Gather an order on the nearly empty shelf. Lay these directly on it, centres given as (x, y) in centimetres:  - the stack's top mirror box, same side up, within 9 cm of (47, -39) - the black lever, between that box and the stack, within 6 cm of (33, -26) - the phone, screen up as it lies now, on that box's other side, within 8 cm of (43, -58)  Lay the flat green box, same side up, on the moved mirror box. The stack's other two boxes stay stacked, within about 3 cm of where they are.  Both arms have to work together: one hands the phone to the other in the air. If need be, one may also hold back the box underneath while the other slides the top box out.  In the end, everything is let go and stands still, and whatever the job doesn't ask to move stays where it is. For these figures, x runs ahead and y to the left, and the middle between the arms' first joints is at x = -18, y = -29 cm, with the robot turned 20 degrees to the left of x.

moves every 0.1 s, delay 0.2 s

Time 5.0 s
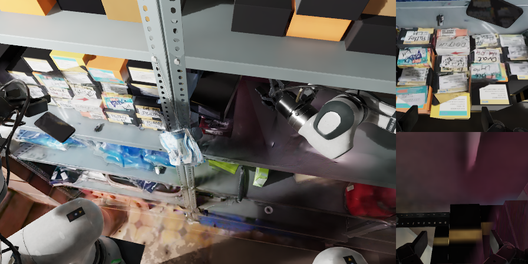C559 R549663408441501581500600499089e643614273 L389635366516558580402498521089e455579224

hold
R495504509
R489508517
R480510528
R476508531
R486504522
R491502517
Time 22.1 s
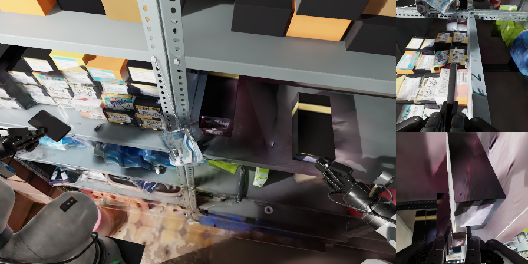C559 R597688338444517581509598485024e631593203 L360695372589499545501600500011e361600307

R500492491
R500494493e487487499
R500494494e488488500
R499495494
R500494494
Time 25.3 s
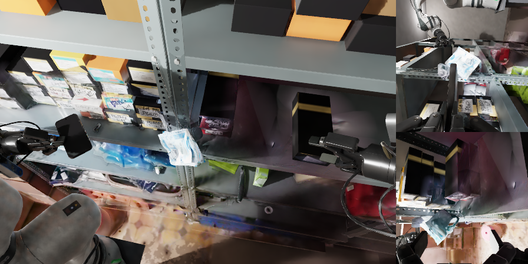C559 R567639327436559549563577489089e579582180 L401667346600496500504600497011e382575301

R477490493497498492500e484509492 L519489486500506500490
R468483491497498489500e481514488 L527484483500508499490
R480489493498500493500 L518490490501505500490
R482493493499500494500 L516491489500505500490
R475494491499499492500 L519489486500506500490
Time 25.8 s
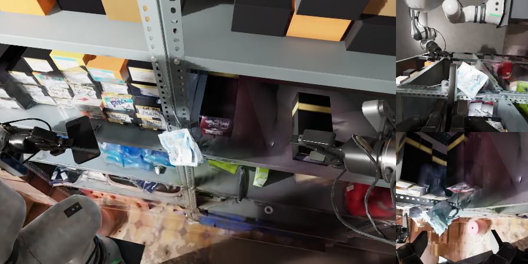C559 R556633323444569546573567489089e572588174 L411661341599496490503600497011e390569297

R466488489498499489500 L527483483500508500490
R479492493498501493500 L518489489500504501490
R481496493499501494500 L516491488500504500490
R476497491500500492500 L519490486500506500490
R465493487500500489500e489514492 L528485483500508500490
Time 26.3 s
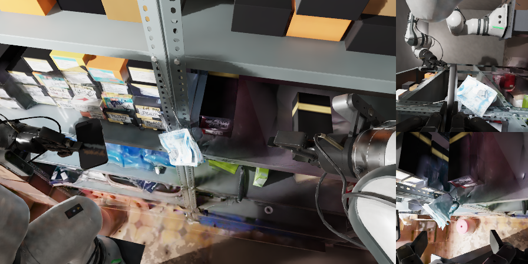C559 R545629320452576544581557490089e569594170 L419655334598496481503600496011e397565293

R478494491499501494500e489509495 L519490490501505501490
R481498492499501495500 L516492489500504500490
R477498491500500493500 L519491488500505499490
R465496486501501490500 L528487483500507500490
R477497490500501493500 L520491490501504501490
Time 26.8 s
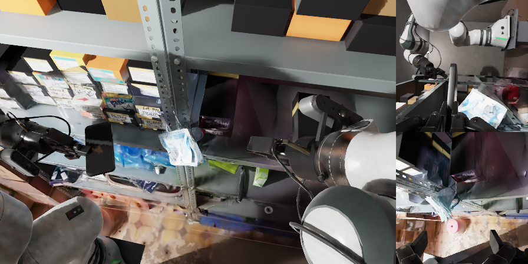C559 R530626314464582544589545490089e566598167 L430649327595495469504600496011e404561288

R481500491500501494500 L518491491500504501490
R477499490500501493500 L521491489500505500490
R466497485501502490500 L530488485500508500490
R479499489501502493500 L521492491500504501490
R482500491501501495500 L519494492500503500490
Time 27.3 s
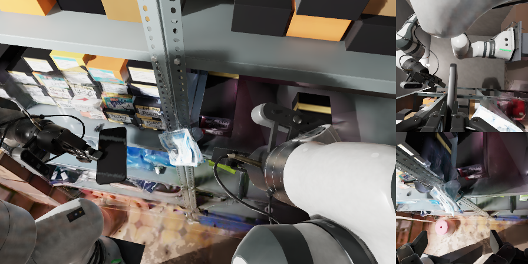C559 R516624308476585547594532490089e564602166 L443643321591496459502600496011e412559281

R478501490501501494500 L522493491500504500490
R467500484501501491500 L532490487500507501490
R478500490501502493500 L522494493500504501490
R482500492501502494500 L520495495500503501490
R478502490501501493500 L523495494500504500490
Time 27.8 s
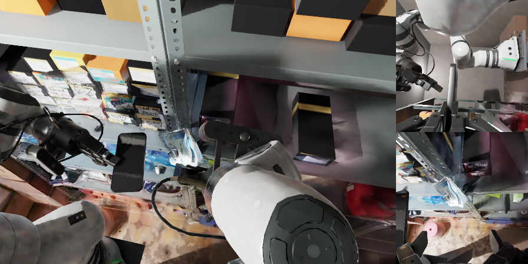C559 R503624302486586550597521490089e561605165 L455639316587498451501600496011e420557274

R467501483502501491500 L533492491501507501490
R480500490501502494500 L523494495500504501490
R486501494501502496500 L517496497499502501490
R486502494501501496500 L516497497500502500490
R480502489502501495500 L520496496500503500490
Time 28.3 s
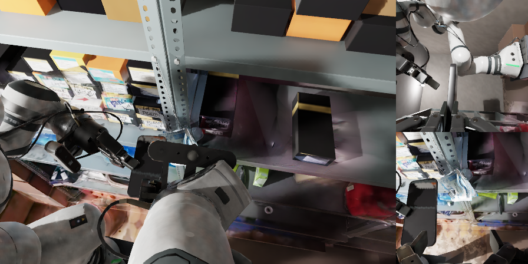C559 R492624297496585552599511489089e556606165 L465636313583498445500600496011e425557269

R485501492501501495500 L517497497500502501490
R491500496501501496500 L511499499
R493500498500501497500 L509500499500501501490
R494501497 L509500499
R495500498500501498500 L508500499500501500490
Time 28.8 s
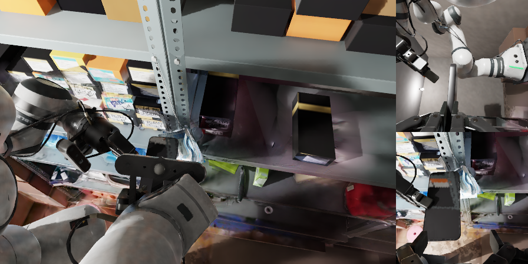C559 R484625292502584554599505490089e553607165 L472635311581499441499600496011e427557267

R495500498 L508499499
R495501498501501498500 L507499499501501501490
R495501498 L507499499
R497501499500501498500 L506500500
L504501501
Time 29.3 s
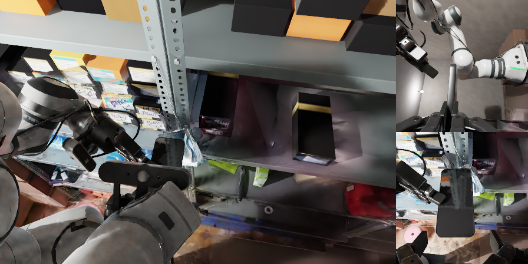C559 R481625291504583555599503490089e552607166 L476634310579500439498600497011e428557265

L501502501
R502500502
hold
hold
hold
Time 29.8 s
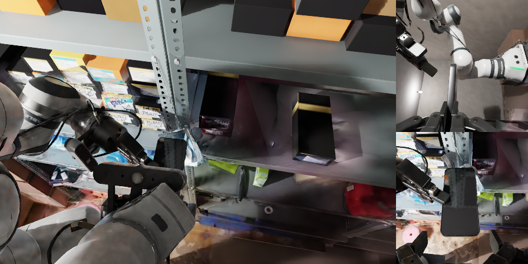C559 R481625291505583555599501489089e551607166 L476634310579500439498600497011e429557264

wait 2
R500506503
R501512506
R500518510
R499518511501499501500
R499515509
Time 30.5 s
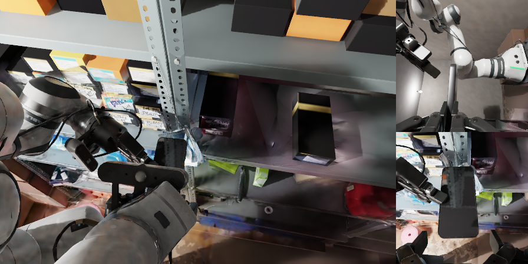C559 R482629293506583555599501488089e551607166 L476634310580500439498600497011e429557265

R500510506
R500508505
R499507505
R499508505
R499507505
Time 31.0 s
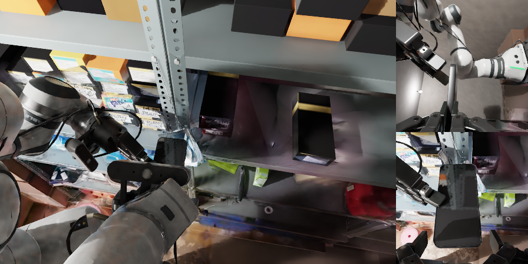C559 R482634296505583555599502489089e550608166 L476634310580500439498600497011e429557265

R499504503
R499504504
R499505504
R499505503500499500460
R500503502500499500460
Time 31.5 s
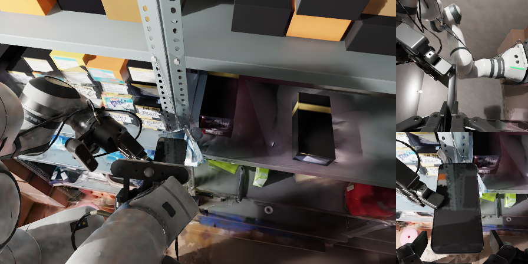C559 R482637298505583555599502489089e549608166 L476634310580500440498600497011e429557265

R499501500500500501460
R499501501500500500460
R500501501500500500460
R500501501500500500460
R500501501500500500460
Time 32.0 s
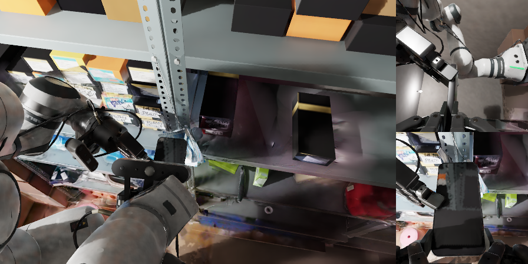C559 R481637298504583555599502489073e549607166 L476634310580500440498600497011e429557265

hold
L500499500499501500531
L499499500499501500531
L499499500500501500530
L499502501501500500520
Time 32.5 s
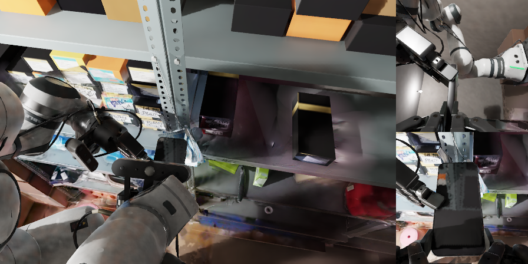C559 R482638298505583555599501489073e549607166 L476634310579499439499600496021e428557265

R499497499 L495502504501500500511
R500498499 L489502508501501499500
L479502516503502498500
L472503520504503498500
L480514510505503498500
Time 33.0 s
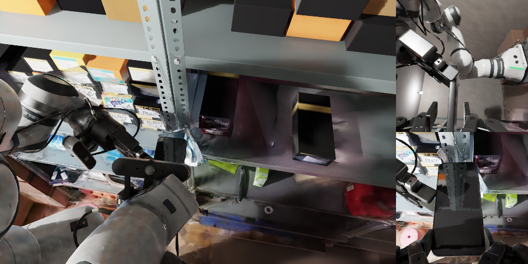C559 R481638298504583555599502489073e549607166 L472634313579500438500600499042e427557269

L493524497505503497500
L508531485504502497500
L512531482503502498500
L513529481504502499500
L509519488503501499500
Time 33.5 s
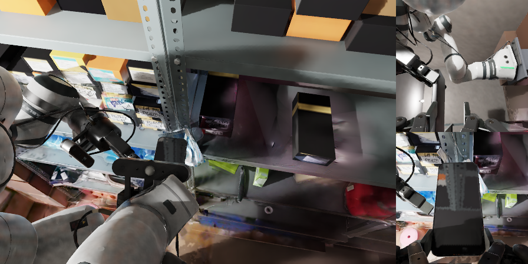C559 R482638298504583555599502489073e549607166 L469645311576501435504600506042e422558278

R504500501 L509519489503501499500
R507501502 L510523486503501498500
R510501502 L514531479504503498500
R506501501 L510520487503501498500
R510501503499499501490 L509519489504501499500
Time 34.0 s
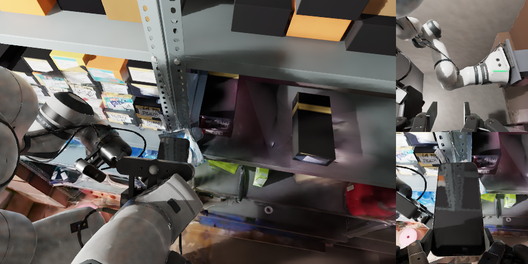C559 R484638299505583555599501489073e550608166 L474657303574502433507599512042e423558281

R515502506 L510522485505502498500
R520503508498500502490 L514531477506503498500
R511502504 L510520487503502498500
R512502505 L508518489504502499500
R517502508499499501490 L509522485506502498500
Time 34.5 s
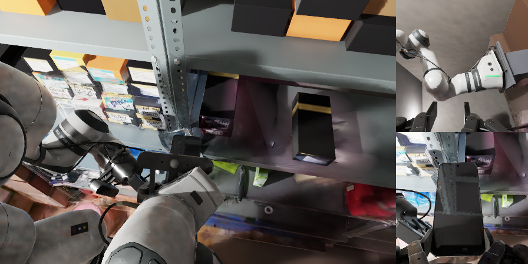C559 R491639301503585553599503489073e552607165 L479668295572505430511598518042e423559287

R525504511498499502490 L513530477507503498500
R515502507 L510520485503502498500
R513503507 L509518488504502499500
R517504511499500501490 L510522485506503498500
R525505515498500501490 L513529476507504498500
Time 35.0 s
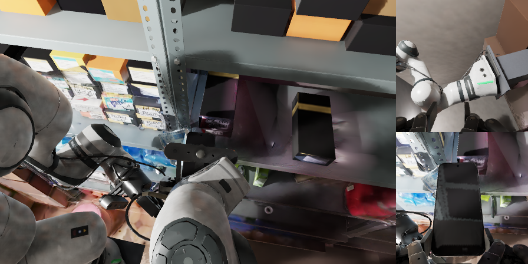C559 R499640304501586552599504490073e554606165 L483677288569509428515595526042e423561293

R515502510 L510519485504502499500
R512502510499499501490 L508518488505502499500
R516504513 L509521483507504498500
R524506518499499502490 L513529475508505499500
R514504513 L510520485505502499500
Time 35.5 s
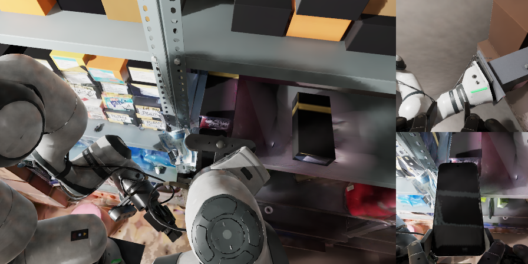C559 R510642310500587550599506490073e554603167 L488688278564515425520591535042e425563299

R512503511499499502490 L509518487505503499500
R515505512 L509521482507505499500
R523508517498499501490 L514529475509506499500
R514505513 L511518484506503499500
R513504513499499502490 L508517486507504500500
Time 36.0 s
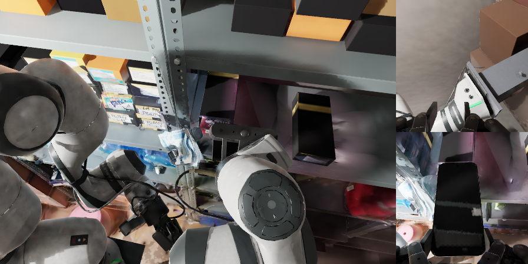C559 R520645317498588548599507492073e554599169 L493700268558523422525586544042e429567307

R517506514 L509521483509507499500
R523510517499499502490 L512526477510508500500
R524510519498498502490 L513525478510507500500
R525508519498498502490 L510525481512508500500
R522507516 L508519483510507500500
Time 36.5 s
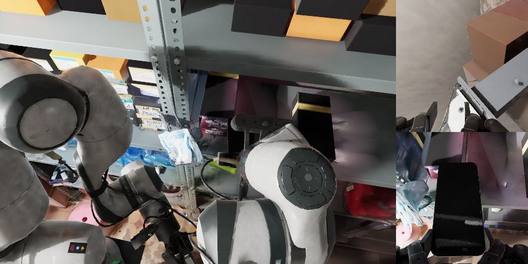C559 R529649324495589546599509493073e552592174 L497710259550534420531579553042e437571311

R522508514500499501490 L509519485509507500500
R523509515500498502490 L508520487511508499500
R523509514e494486516 L507518487509507500500e519506498
R524510515e493484519 L508516488510508501500
R525508514500499501490 L507517492511509500500
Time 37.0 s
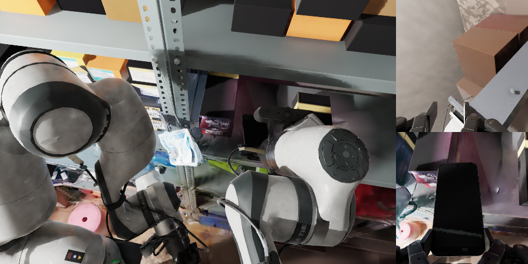C559 R542654331491589544599512495073e551584182 L501720250539549422540568562042e446574312

R523508512 L507516495510507500500
R524509512500498502490 L508516494509507500500
R525508513501498502490 L507518498510509500500
R524508510 L508515498509508500500
R526509511e500485522 L509515500509508500500
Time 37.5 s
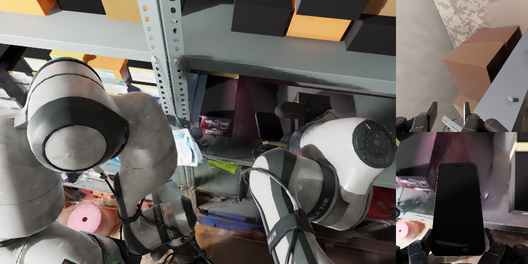C559 R555659336489589544599513498073e551576191 L504728248527562427550556566042e455577309

R527508511501498501490e501486522 L508517504510509500500
R525507509 L508515503509508500500
R527509509 L509516505509508500500
R527507509501499501490 L509518511510509499500
R526507507 L509517510509508499500
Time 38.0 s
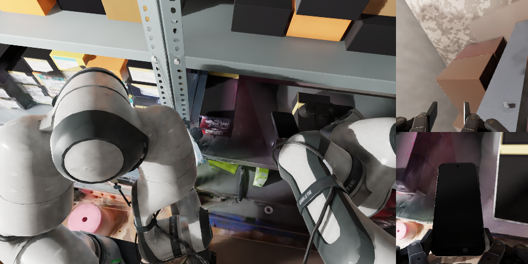C559 R568663340487589544599515500073e553569201 L508735249517574435561545566042e463580307

R528508506502499501490 L510518511508508500500
R527507506502498500490 L510520516510510499500
R526507504 L512517515509508499500
R528508504502499501490 L511519515509507499500
R529507505503499500490 L511520521511509498500
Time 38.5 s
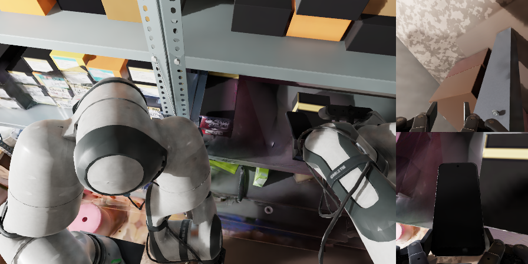C559 R583668342485588545599516502073e558564210 L514744255510583446572532562042e470584304

R527507503 L512518520509507499500
R526508502502499500490 L511518519509507499500
R528506503503499500490 L512519524510509498500
R528507501 L512518523510508498500
R526508501502499500490 L512519522509507499500
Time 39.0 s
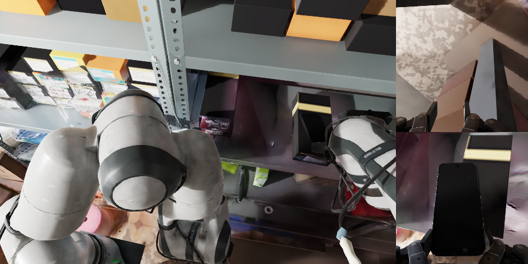C559 R597672343485586549599515504073e563560217 L519752266506592460582519555042e477589300

R526506501503498499490 L513518526510508499500
R528507499503499499490 L514517526509507499500
R528508499503499499490 L513517526509507499500
R527507500503499499490 L513517528510508499500
R527508498503499499490 L514516528510508499500
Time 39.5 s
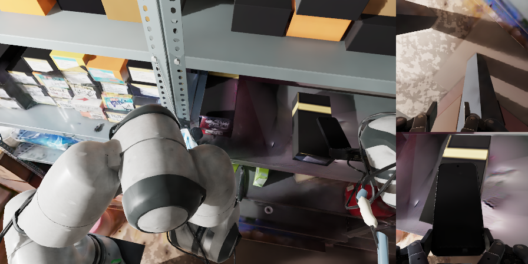C559 R611676342485584551599513507073e570558224 L525760279504597475589508545042e484594294

R527509499503499499490 L515516527510508499500
R525510500503498499490 L513515529511508499500
R527511499503498498490 L513515531510508499500
R526512499502498498490 L515514530510508500500
R523512500502498498490 L515514531510508500500
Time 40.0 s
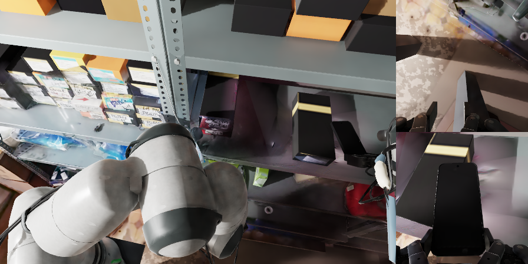C559 R625681340486582555599510511073e576558231 L532768294503600492595499532042e491601287

R523514500502498498490 L515513531510508500500
R522517501502497497490 L515512530510508500500
R520519502502496497490 L514511534510509501500
R519520503502497497490 L515510533510508501500
R515519504501498498490 L514510531510508501500
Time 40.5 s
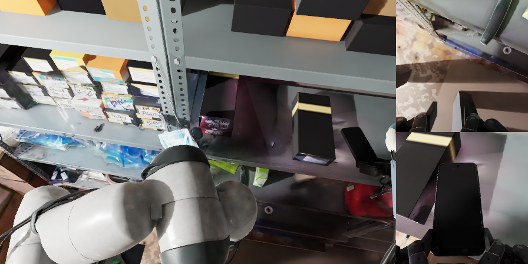C559 R636689339487582556599505516073e582558242 L539774310503600509598495517042e496610280

R510519504501498498490 L514509533510508501500
R507519505500497498490 L514509534510508501500
R507516503 L514508534510508501500
R505513503 L513507534510508501500
R503511503501500499490 L513506534510508501500
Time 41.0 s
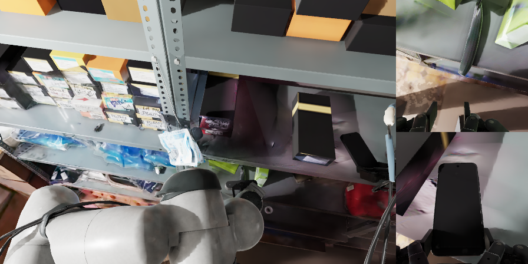C559 R642699340488582555598501521073e587560254 L545778327504597525600495501042e500620273

R502507502 L508504520506505501500
R502506502 L507503518505504501500
R501503502 L506501518505505501500
R501505501 L508502523506505501500
R500505501 L505504517505504501500
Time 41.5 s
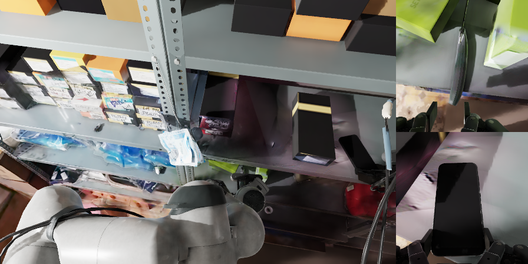C559 R642702340488582556598500521073e588561258 L549779340505593536600498490042e502629271

R500503502 L505502513504504500500
R501502502 L505501508503503500500e500506502
R501502502 L504501508
R501502502 L503501508502501500500
L503502508502502500500
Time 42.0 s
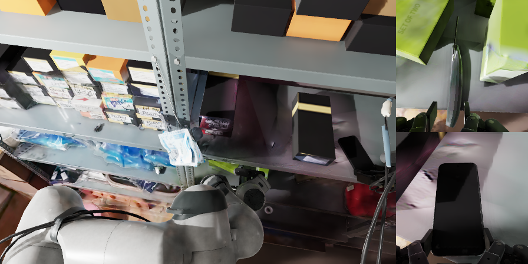C559 R642704340488582556598500521073e589562260 L551781346507591542599500485042e503633271

R500501501 L503502505502503500500
L504501507502502500500
L503500506
L502501502
L501502499
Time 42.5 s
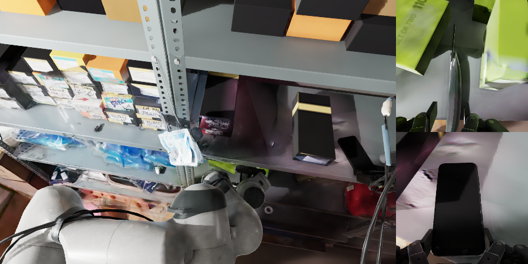C559 R642705340488582556598500521073e589562260 L552781350507590544598500483042e503635272

hold
hold
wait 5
R500500500500500500516 L501508502
R500500500500500500516 L502517503
R500500500500500500516 L503528508501499500500
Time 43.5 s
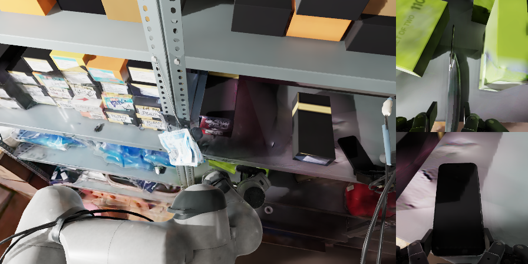C559 R642705340488582556598500521073e589562261 L552782350508590544598500482042e502638272

R500500500500500500510 L504532511
R500496496 L504527512
R501492493 L503521510
R503481485 L502512507
R504473480 L502508504
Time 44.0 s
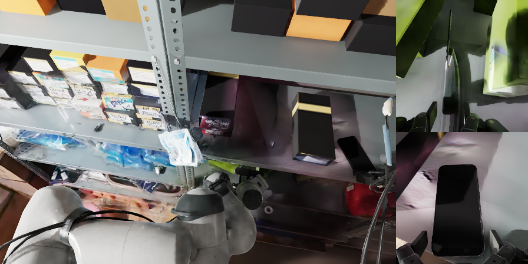C559 R643703340488582556598500521089e588561257 L553795354507589545599500483042e502650275

R503469477 L501503502500499500460
R502472478 L500500502499499500460
R500485486 L500499501499500501460
R500491492 L500500500499500501471
R501494494 L500500500500500500471
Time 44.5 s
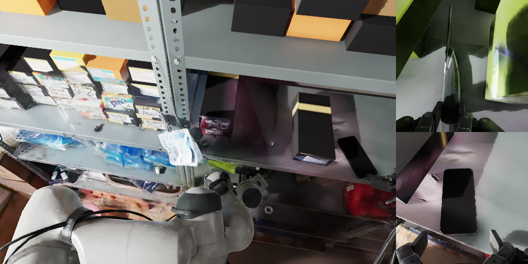C559 R645690330489581557598499520089e584558242 L553797355507589545599500484028e501653276

R501494495 L500500500500500500471
R499496497
R498501499 L499497496
L498495492
L498491489
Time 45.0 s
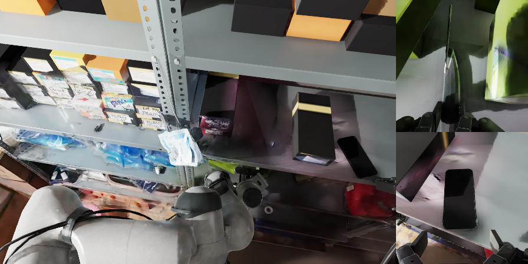C559 R645688329488582557598500521089e583558238 L553797355507589544599500484028e501652276

L498490490
L498492492
L498494494
L499496495
L499495495
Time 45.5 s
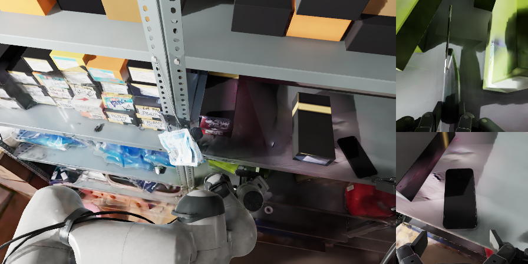C559 R645689329488582556598500521089e583558238 L553794350507589544599501484028e502649273

L499495494
L498494494
L499496496
L499497499
hold
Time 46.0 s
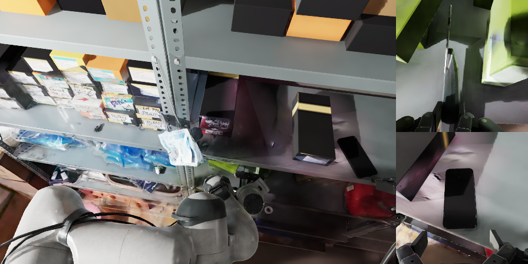C559 R645689329488582556598500521089e583558238 L552792348507589544599501484028e502647271

hold
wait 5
L500494494
L500488489
L500474475502500500490
L499465466503500500490
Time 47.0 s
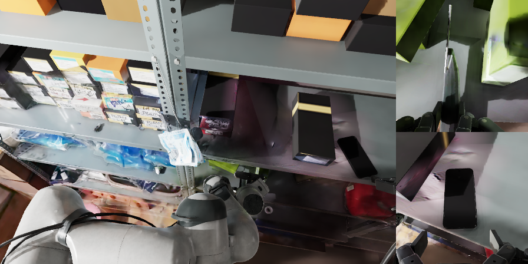C559 R645689329488582556598500521089e583558238 L552790346507589544599500484028e502643267

L497458460504500500490
L495456461504500500490
L494456465503500500490
L494456465503500500490
L493455465502501499490
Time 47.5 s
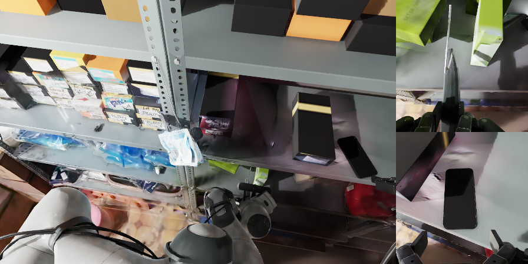C559 R645689329488582556598500521089e583558238 L552770328509587549598500482028e498627248

L493454466503501499490
L493453468502501498490
L494451470
L495449475501500498490
L495447480501500498490
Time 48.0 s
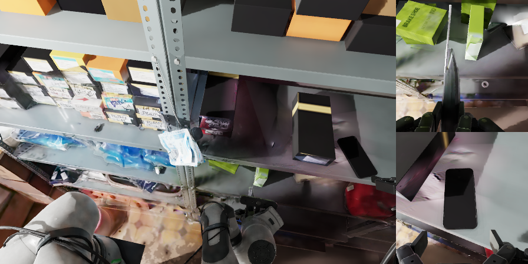C559 R645689329488582556598500521089e583558238 L550746310512585551598498480028e486609229

L498445488
L499444494501500499490
L505443506
L506446513
L508452524500499501490
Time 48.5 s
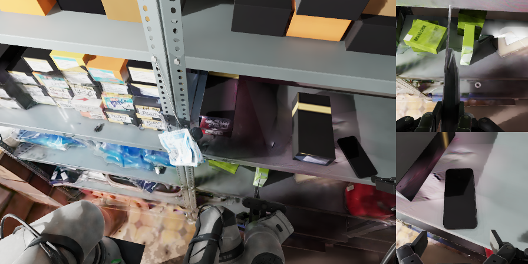C559 R645689329488582556598500521089e583558238 L550718305516584552598494480028e470593222

L509455531499498501490
L508469534499498501490e503484522
L507479532498498502490
L506486531499498502490
L506490519
